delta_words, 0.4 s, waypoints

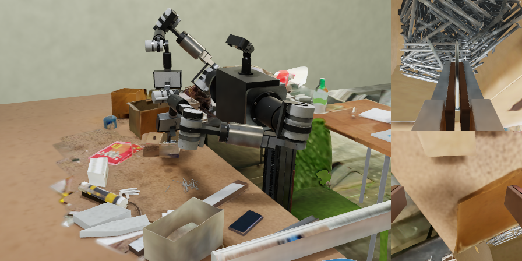R -142 593 2059, 1 100 0, -100 1 7, 73. L -137 744 1914, -16 89 43, -95 -1 -33, 2. Camera 822, 0 34 94, 100 0 0

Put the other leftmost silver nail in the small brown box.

R right 0 tipaway 0 open 1 L right 1 down 4 tipaway 0 close 2
